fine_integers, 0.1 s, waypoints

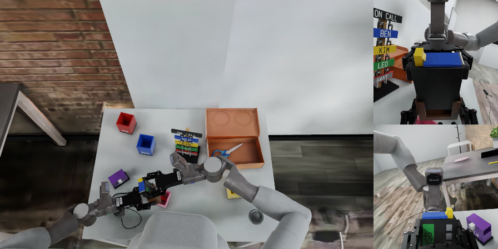R 267 134 196, -25 96 -11, 94 21 -26, 56. L 253 116 130, 26 -96 6, -94 -24 26, 63. Camera 15 -21 1214, 45 1 -89, 2 -100 0
26727,13381,19641,-12369,-12258,-7896,5594,25273,11615,12967,14260,-8202,12375,6349

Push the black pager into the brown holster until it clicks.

26541,12578,18041,-12368,-12241,-7912,1445,25227,11700,12918,14242,-8216,12388,2255
